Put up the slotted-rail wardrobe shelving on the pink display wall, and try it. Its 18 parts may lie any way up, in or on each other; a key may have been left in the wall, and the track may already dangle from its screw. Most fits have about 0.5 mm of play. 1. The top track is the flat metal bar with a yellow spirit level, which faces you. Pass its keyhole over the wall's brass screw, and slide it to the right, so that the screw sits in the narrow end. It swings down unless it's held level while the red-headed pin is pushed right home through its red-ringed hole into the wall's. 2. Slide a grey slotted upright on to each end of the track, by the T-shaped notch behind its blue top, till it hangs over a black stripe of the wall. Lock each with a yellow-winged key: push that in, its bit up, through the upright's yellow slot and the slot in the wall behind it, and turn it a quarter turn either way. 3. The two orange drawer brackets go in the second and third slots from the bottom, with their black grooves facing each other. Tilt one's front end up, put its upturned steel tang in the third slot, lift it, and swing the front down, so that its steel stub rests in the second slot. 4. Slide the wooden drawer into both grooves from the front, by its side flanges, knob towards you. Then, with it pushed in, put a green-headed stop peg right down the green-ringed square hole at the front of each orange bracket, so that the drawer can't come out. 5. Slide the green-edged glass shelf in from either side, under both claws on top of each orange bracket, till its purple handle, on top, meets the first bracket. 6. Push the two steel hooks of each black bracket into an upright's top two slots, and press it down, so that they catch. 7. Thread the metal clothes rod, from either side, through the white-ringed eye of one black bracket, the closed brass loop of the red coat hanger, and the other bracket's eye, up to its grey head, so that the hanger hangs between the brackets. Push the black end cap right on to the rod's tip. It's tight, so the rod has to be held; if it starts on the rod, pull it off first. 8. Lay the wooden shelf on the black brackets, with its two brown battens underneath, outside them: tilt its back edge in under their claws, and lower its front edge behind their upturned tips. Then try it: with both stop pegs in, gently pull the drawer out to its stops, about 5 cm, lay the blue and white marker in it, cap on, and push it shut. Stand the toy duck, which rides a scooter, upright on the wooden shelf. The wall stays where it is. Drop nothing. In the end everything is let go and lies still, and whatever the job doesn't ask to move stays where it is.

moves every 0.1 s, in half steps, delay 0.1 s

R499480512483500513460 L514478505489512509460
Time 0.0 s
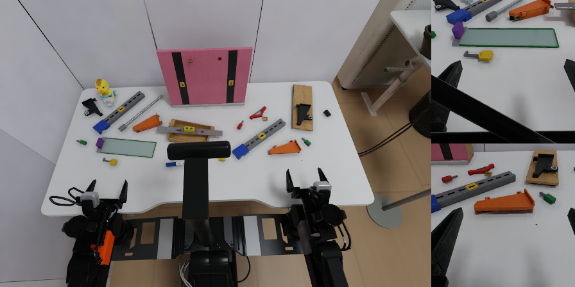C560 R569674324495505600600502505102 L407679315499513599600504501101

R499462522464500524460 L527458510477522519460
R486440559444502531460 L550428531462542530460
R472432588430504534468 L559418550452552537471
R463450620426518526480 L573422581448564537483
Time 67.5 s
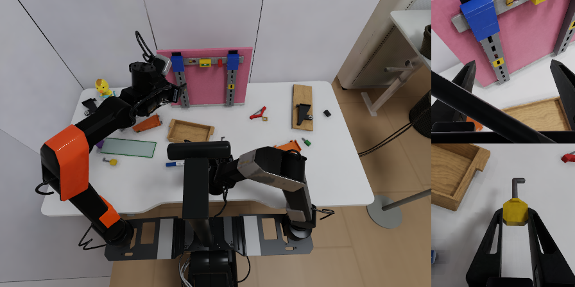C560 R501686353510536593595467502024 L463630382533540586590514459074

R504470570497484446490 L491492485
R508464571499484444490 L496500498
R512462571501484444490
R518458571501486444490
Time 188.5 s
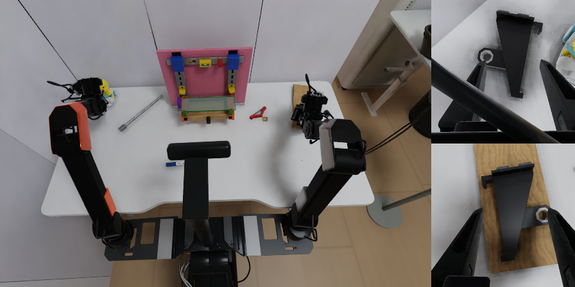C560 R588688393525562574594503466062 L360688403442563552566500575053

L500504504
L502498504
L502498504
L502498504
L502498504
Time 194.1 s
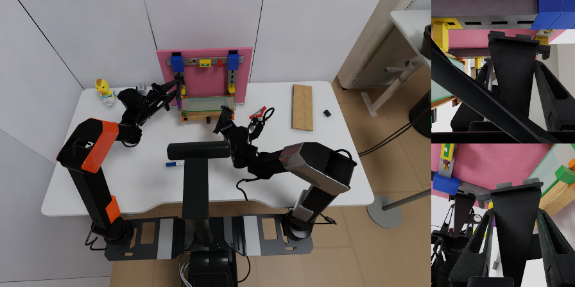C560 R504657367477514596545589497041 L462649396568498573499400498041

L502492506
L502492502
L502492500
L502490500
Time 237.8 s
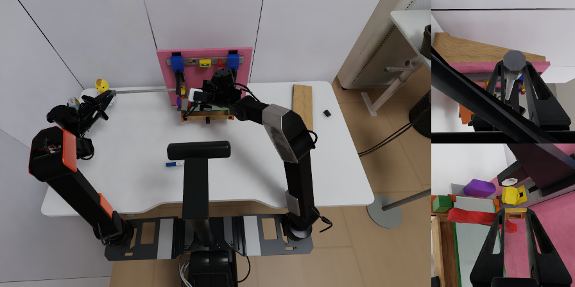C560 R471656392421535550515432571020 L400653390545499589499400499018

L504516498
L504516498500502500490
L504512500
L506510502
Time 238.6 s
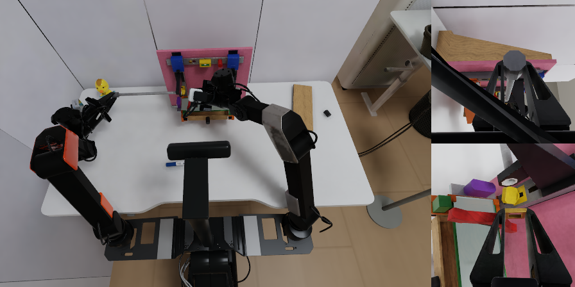C560 R471656392421535550515432571020 L402656390546499589499400499018

L508502498
L508502498
L508502498
L510500499
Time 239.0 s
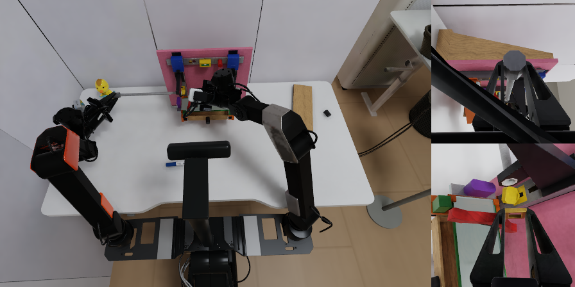C560 R471656392421535550515432571020 L403656390546499589499400499018

L514500499
L516498499
L518498501
L518500501
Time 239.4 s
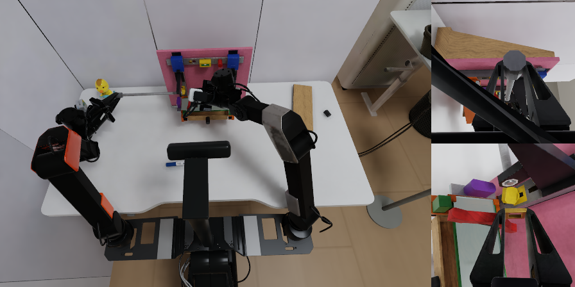C560 R471656392421535550515432571020 L406656390546499589500400499018

L514500501
L512500499
L514500499
L516500501
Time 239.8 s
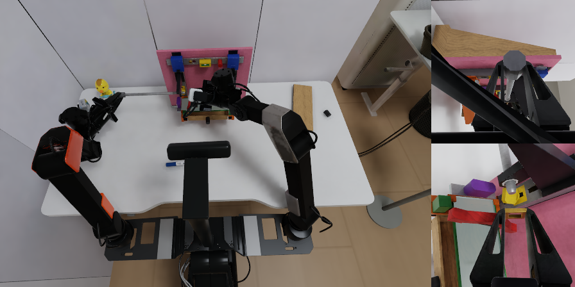C560 R471656392421535550515432571020 L408656390546499589500400499018

L518500501
L514500501
L512500499
L512500501
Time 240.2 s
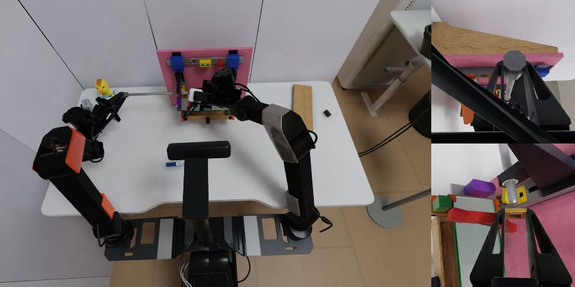C560 R471656392421535550515432571020 L411656391546499589500400499018

L512500501
L514500501
L512500499
L512500499
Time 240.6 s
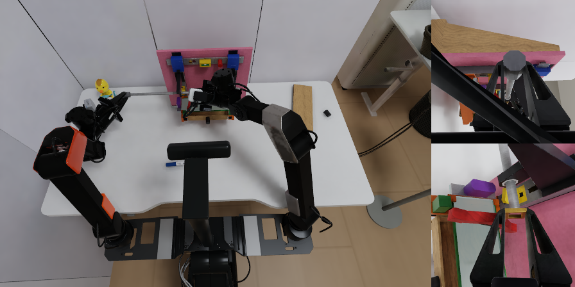C560 R471656392421535550515432571020 L413656391546499589500400499018

L514500501
L518500501
L518500501
L518500501
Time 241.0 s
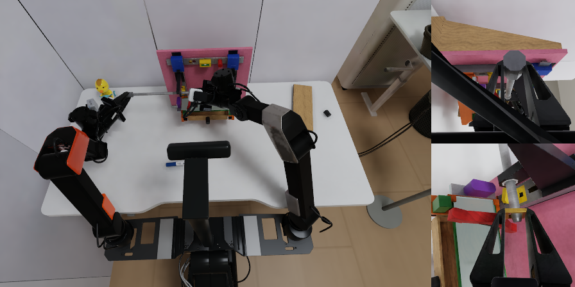C560 R471656392421535550515432571020 L416656391546499589500400499018

L516500499
L518500499
L518500501
L518500501
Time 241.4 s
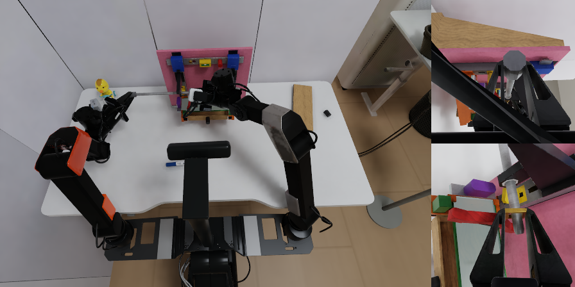C560 R471656392421535550515432571020 L418656391546499589500400499018

L518500501
L518500501
L518500501
L516500501
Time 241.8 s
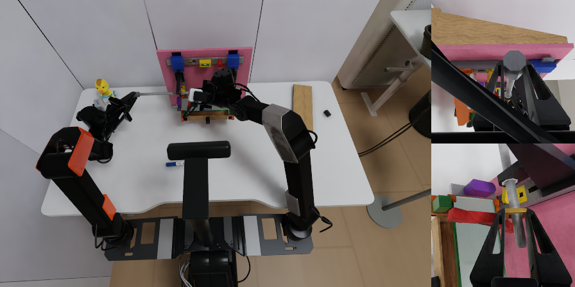C560 R471656392421535550515432571020 L421656391546499589499400499018

L516498501
L514498501
L514498501
L516498501
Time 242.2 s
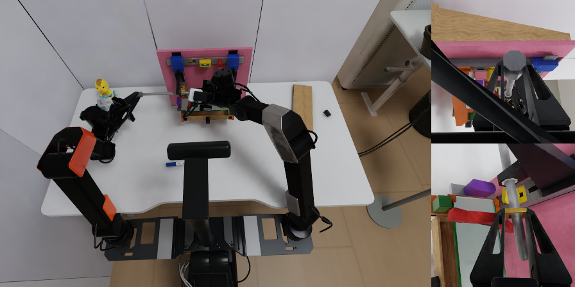C560 R471656392421535550515432571020 L424656391546499589499400500018

L518498501
L518498501
L518498501
L514498501
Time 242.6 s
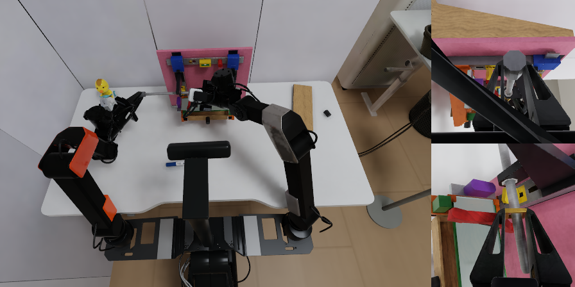C560 R471656392421535550515432571020 L427656392546499589499400500018

L508498500
hold
hold
hold
R500500500500500500514
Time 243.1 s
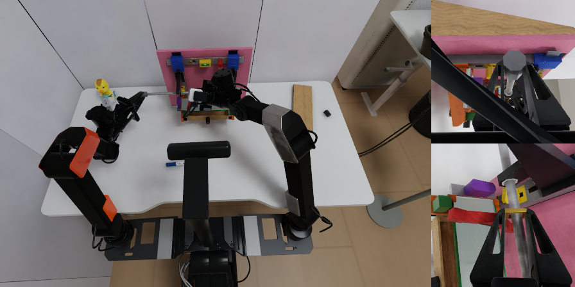C560 R471656392421535550515432571020 L428656392546499589499400500018

R500500500500500500513
R503482480500500500510
R505466458
R507456450
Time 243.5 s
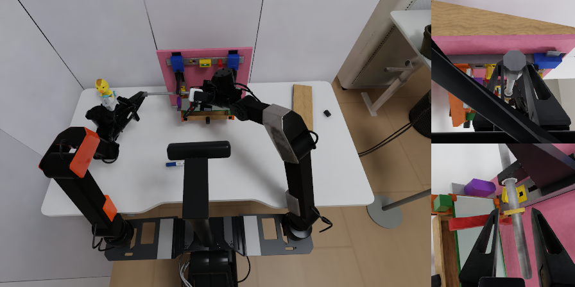C560 R472655391421535551515431571031 L428656392546499589500400499018

R501460448
R502484472
R501500488
R500508496
